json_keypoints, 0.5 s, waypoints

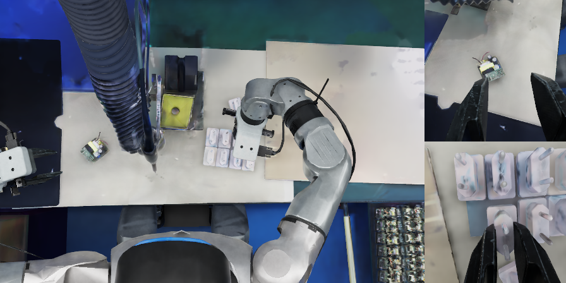R 235 -133 35, -33 8 -94, 22 98 0, 13. L 177 245 123, 19 -74 -65, -97 -26 1, 34. Camera 142 -4 857, 10 -8 -99, -1 -100 8
{"right": {"points": [275.0, -142.0, 148.0, 231.5, -148.6, 35.2, 238.6, -116.8, 35.3]}, "left": {"points": [154.7, 333.3, 200.2, 151.1, 237.7, 123.0, 203.0, 251.3, 122.3]}}

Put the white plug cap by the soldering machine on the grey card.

{"right": {"points": [271.9, -138.2, 141.2, 229.5, -139.1, 28.5, 233.8, -119.6, 28.5]}, "left": {"points": [154.6, 333.4, 200.0, 150.9, 237.8, 122.8, 202.9, 251.5, 122.0]}}
